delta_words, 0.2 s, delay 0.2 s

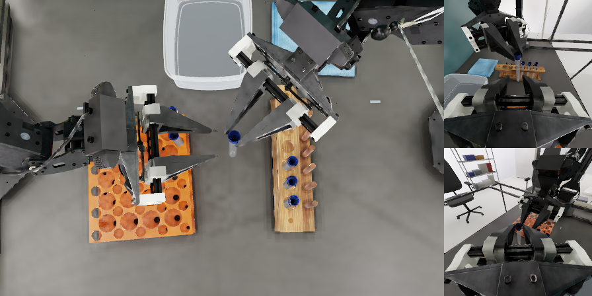R 9 467 112, -71 25 -66, -68 1 73, 14. L -39 508 106, 94 31 10, 11 0 -99, 31. Camera 688, -2 98 19, 100 3 0

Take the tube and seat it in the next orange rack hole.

R right 1 near 3 ccw 1 close 14 L right 37 up 10 near 4 tipnear 1 cw 1 tipright 1 close 3
